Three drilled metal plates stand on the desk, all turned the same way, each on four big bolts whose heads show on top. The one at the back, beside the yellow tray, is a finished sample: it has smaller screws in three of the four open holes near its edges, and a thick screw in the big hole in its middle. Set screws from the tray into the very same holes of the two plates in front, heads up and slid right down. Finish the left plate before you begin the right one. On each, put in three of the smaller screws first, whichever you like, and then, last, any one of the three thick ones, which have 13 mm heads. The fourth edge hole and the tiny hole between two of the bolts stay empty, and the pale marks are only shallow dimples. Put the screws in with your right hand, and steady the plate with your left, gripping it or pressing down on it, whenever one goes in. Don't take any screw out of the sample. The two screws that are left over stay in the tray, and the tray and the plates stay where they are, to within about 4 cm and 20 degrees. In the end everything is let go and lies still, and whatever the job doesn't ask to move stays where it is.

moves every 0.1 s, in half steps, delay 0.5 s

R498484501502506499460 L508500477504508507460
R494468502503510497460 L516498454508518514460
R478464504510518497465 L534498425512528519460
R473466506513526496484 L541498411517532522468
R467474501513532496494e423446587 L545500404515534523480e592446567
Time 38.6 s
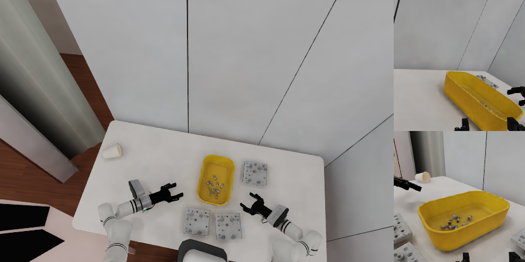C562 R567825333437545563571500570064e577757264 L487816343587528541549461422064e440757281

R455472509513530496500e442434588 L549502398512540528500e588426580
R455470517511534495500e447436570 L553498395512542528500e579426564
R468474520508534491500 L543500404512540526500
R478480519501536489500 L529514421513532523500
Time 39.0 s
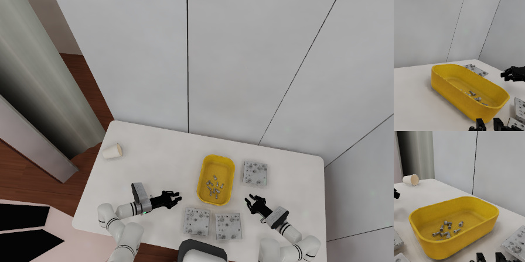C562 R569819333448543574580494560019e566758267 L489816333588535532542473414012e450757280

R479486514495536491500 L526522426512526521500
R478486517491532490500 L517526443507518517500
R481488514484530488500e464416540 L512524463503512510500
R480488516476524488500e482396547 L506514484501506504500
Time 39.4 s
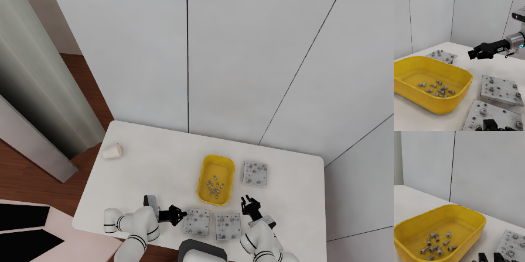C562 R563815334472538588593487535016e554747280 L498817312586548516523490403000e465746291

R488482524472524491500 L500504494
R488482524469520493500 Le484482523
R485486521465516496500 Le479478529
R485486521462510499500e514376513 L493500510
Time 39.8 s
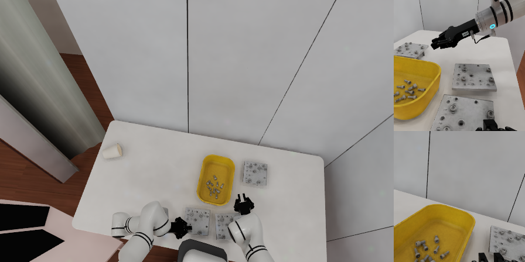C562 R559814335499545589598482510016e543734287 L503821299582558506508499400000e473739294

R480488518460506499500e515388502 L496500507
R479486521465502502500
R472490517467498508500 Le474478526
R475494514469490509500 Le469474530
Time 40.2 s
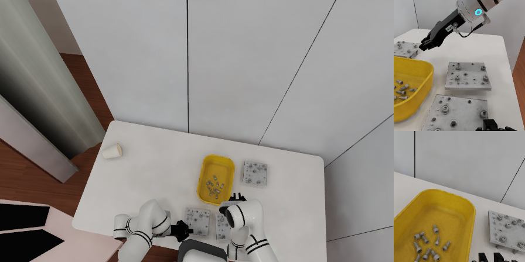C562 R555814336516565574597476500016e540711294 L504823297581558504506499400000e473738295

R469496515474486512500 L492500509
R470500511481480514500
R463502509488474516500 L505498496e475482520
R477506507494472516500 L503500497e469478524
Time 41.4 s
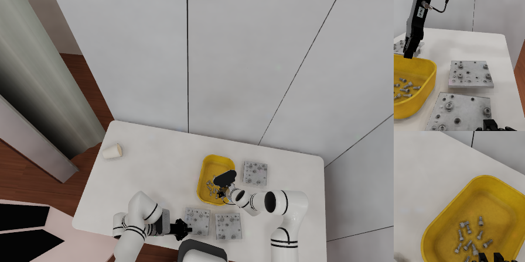C562 R538814343483590540588496547016e567690297 L503823298581559505506499400000e465732302

R494550500501494504500
R493530498 Le482490509
R494510495 Le484492509
R497502497 L494502502
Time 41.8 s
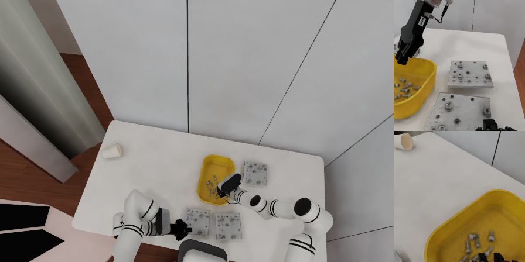C562 R535817347464581546578499562016e589704292 L503823298581559505506499400000e462730304

hold
hold
hold
hold
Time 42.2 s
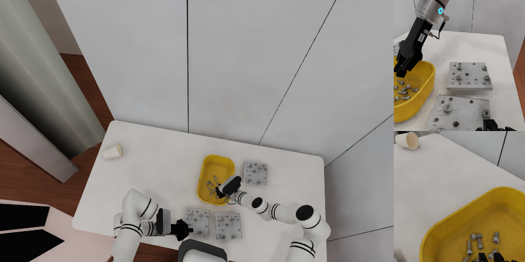C562 R534824347460579547576500565016e593715289 L503822298581558504506499400000e461730305

hold
hold
hold
R489518512
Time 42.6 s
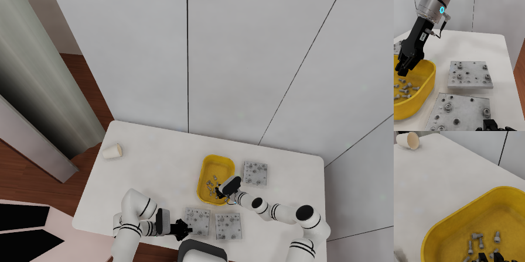C562 R534824347460579547576500565016e593715289 L503823298581559505506499400000e461729305

R481532522
R481526512
R481524506
R484524511
R484524509
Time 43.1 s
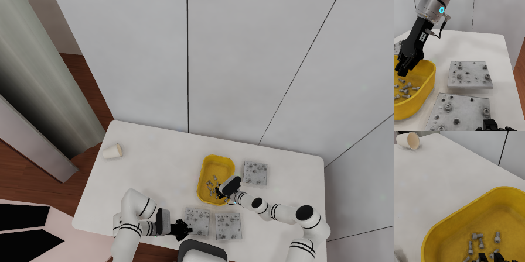C562 R534825348460579547576500565016e592716289 L503823298581559505506499400000e460729305

R485520506498502501500
R490512503
R490508503
R493510504
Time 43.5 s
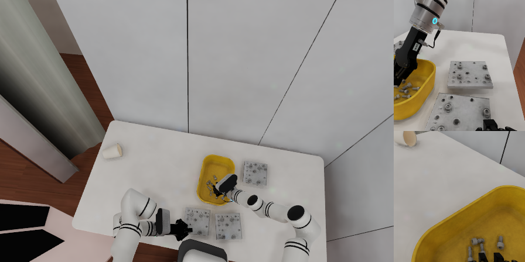C562 R531830351460579547576499565016e588721290 L503823298581559505506499400000e460729305

R495512504
R494512502
R494510502
R494508502500500500494
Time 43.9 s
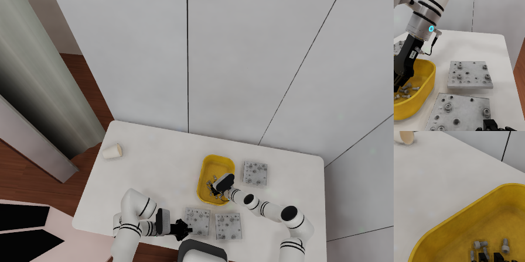C562 R529833353461579547576500565016e584724291 L503823298581559505506499400000e460729305

R498506499500500500494
R499504498500500500486
R500502500500500500489
R500500500500500500492
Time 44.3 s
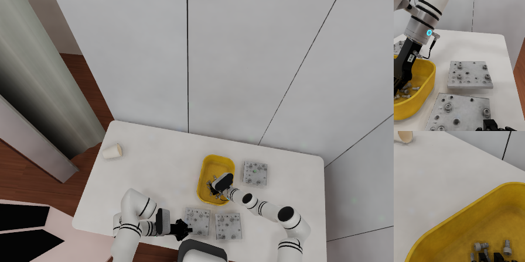C562 R529835354461579547576500564016e582726291 L503823298581559505506499400000e460729305

R499500498500500500492
R499500498500500500492
hold
hold
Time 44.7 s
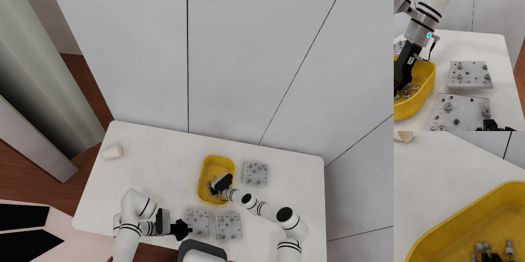C562 R528836354461579547576500564008e582727291 L503823298581559505506499400000e460729305

hold
hold
R503480497497504503492
R507458494492508509492
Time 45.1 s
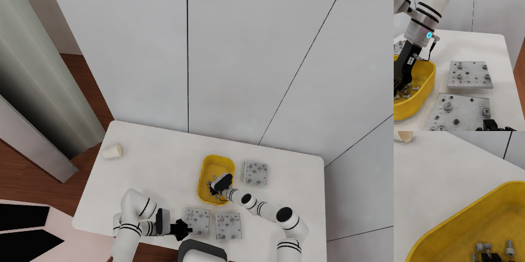C562 R528836354461579547576500564008e582726291 L503823298581559505506499400000e460729305

R517438495485518519492
R526430488477526528492
R522436483472526533492
R518442482469526538492 Le487492506
R510460476464524540492 Le485492506
R506472477464522540492 L497500503
R493480475461518538492
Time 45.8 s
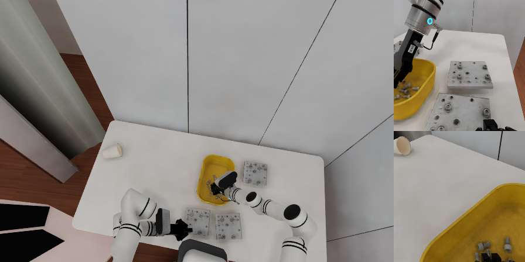C562 R529828351456579543581514557008e587720291 L503823298581559505506499400000e460729305

R488486472459518539492
R479488471461516537492
R477494465458516533492
R474496468457516529492
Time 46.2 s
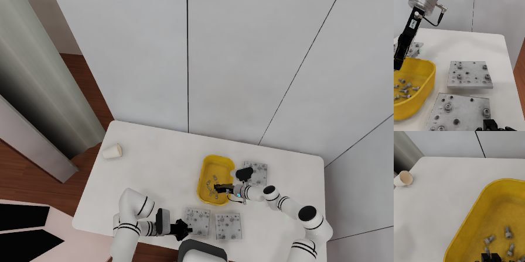C562 R531818346442574533581548534008e594715289 L503823298581559505506499400000e459729306

R472498469455516526492
R469500465454516522492 Le487496504
R469500465456518519492 Le487494504
R470500467456520513492 L494502502
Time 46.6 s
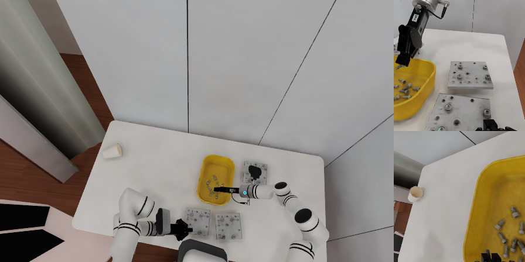C562 R530815341427565522567574504008e593721287 L503823298581559505506499400000e459728306

R475502470457524509492
R479500477457528504492
R484502480458530500492
R482502482460532497492
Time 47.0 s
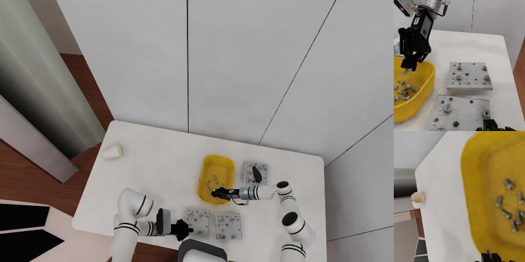C562 R525814335419557512551580469008e587730287 L503822298581558504506499400000e458728306

R483504484461536495492
R485504486462540492492
R485504484462542492492
R485506486464544492492
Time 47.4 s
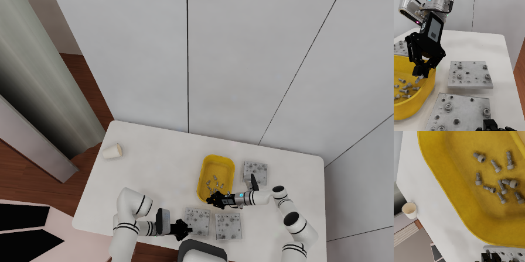C562 R519815328417556509538566435008e588728287 L503823298581559505506499400000e457728306

R484508488464546492492
R484512488467546495492 L500510500
R484516488470546496492 L501522502
R490526486473540500492 L499520498
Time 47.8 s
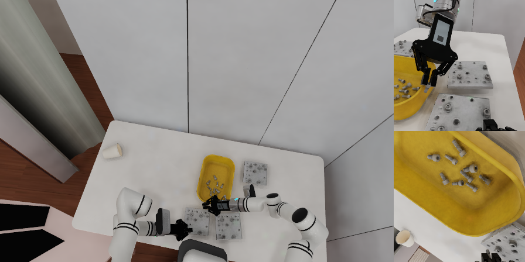C562 R515817323422562513518541411008e592720288 L503823298581559505506499400000e457728306

R493530490476534503492 L499512496
R493528492480524504492 L495510497
R490522495487518504492 L493510496
R494512502494510502492 L494506495e487502500
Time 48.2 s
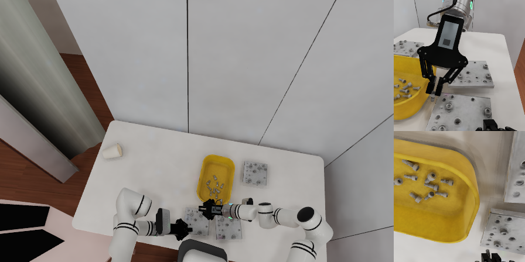C562 R511818320431569522487518402008e595717288 L503824298581558505506500400000e456728306

R499508496 L496506495e490500501
L495506497
L495506497
L495506497
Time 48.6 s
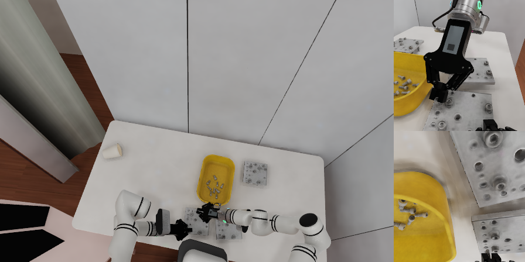C562 R509823319434571526466503406008e597723284 L503826298581558505506500400000e455731305

L495506497
L495506497
L495506497
L495504497
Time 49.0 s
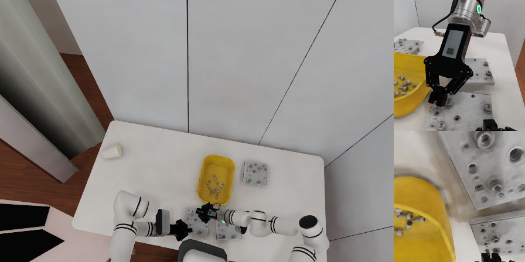C562 R509824319435571526463501407008e597725283 L503826298582558505506500400000e454731305

L495504497
L495506497
L495506497
L495504497
R504504499 L495504497
R506508498 L496506499
R504508499 L496506499
R499504498 L495504497
R499502498 L496504499
R502502499 L496506499
R502504499 L496506499
L496504499
L496504499
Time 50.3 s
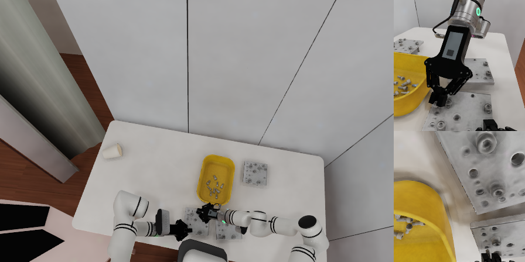C562 R509825319435571526463501407008e597726283 L503826298582558505506500400000e454731305

R500502500 L496506499
L496506499
R500502500 L496504499
R500502500 L496504499
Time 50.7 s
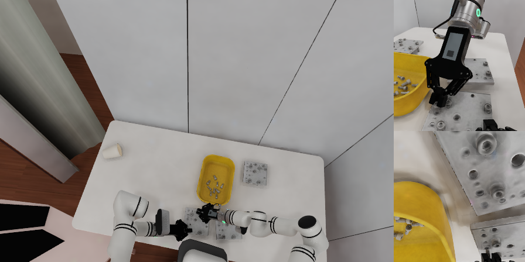C562 R509826319435571526463501407008e597726283 L503826298582558505506500400000e454731305

R500504500 L496506499
R500504500 L496506499
R500506500 L496504499
R500506500 L496504499
R500504500 L496506499
L496506499
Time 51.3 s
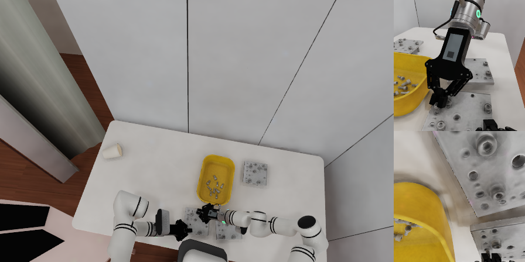C562 R509826319435571526463501407008e596726283 L503826298582558505506500400000e454731305

L496504499
L496504499
L496506499
L496506499
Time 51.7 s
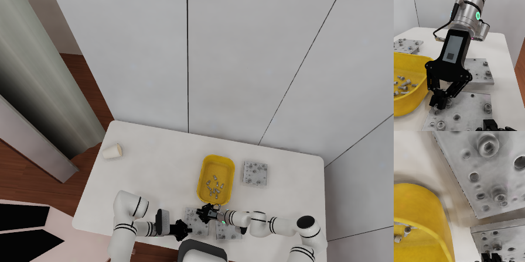C562 R509827319435571526463501407008e596727283 L503826298582558505506500400000e454731305

L496504499
L496504499
L496506499
L496506499
L496504499
L496504499
L496506499
R500504500 L496506499
R500506500 L496504499
R500504500501500502514 L496504499
R500500500501500502505 L496506499
L496506499
L496504499
L496504499
L496506499
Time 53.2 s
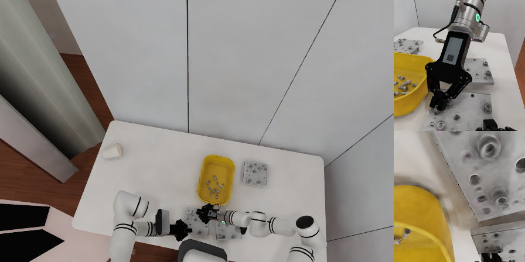C562 R509828319435571526463501407009e595727283 L503826298582558505506500400000e454731305

L498506499
L496504499
L496504499
R506490498505490496500 L496506499
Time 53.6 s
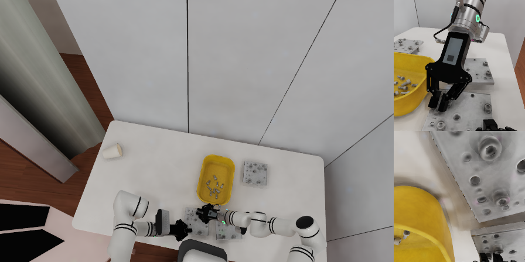C562 R509828319434571526463501407013e596727283 L503826298582558505506500400000e454731305

R510478497513480494500 L496506499
R514470506524468495500 L496504499
R519470509528458496500 L496504499
R522474519535454500500 L500502500
R517472524539452505500 L502498501
R522484517537452504500 L502494501
R518484518539452505500 L502492501502500501500
R515486514540456507500 L502492501
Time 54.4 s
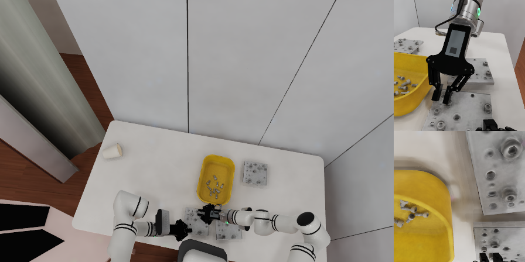C562 R511824317432570522481512403013e595722286 L503826298582558505506500400000e454731305

R520492511540458507500 L506492505
R518494513541462505500 L506492507
R517492514543466504500 L506492507
R517494514544468500500 L506492505
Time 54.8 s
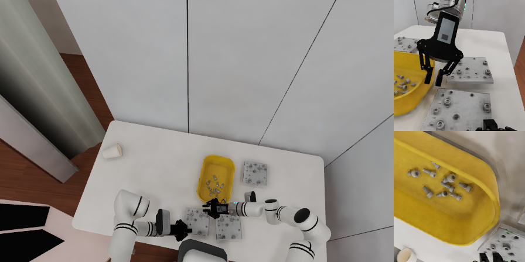C562 R516819322424563516514539409013e593720288 L502826297580559504506499400000e455730306

R519496515543470496500 L505494503
R518496518543474491500 L502498501
R518498518545478489500
R523498520545480483500
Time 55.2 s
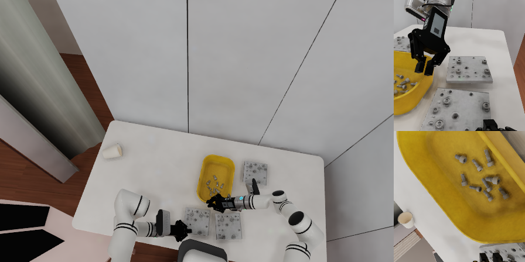C562 R521817326418556511536566434013e591726287 L502826297580560504506500400000e455729306

R524498526546482478500
R524498526544484473500
R524502526545486468500
R522502525544484466500
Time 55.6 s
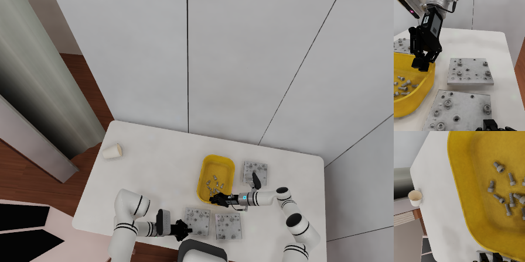C562 R524816329418556512550581469013e591728286 L503825298581559505506500400000e455729306

R522506525541484463500
R519508524540484459500
R514510521540482457500 Le490496503
R509514518538480458500 Le490496503
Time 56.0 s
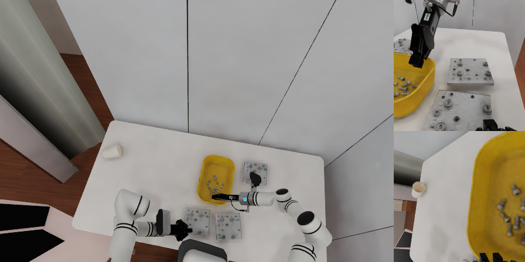C562 R528816333426564521566575504013e596720286 L503825298581559505506500400000e455729306

R505518517536478458500
R498522513531476462500
R490522509528476467500
R490518507522478477500
